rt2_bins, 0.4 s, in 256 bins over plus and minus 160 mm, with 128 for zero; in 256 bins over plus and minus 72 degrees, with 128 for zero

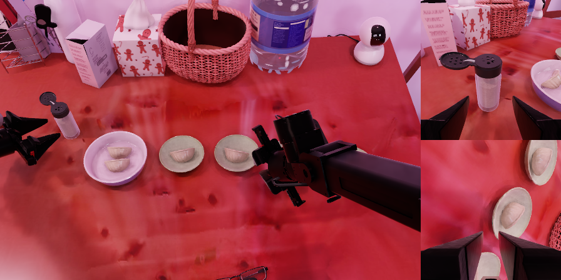R 443 -72 46, 47 38 -79, 62 50 61, 20. L 519 400 56, 68 -65 -35, -69 -73 1, 57. Camera 8 -18 708, 60 6 -79, 6 -100 -3

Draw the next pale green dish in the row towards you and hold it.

0 129 129 126 128 128 128 193 128 128 128 128 128 128 85
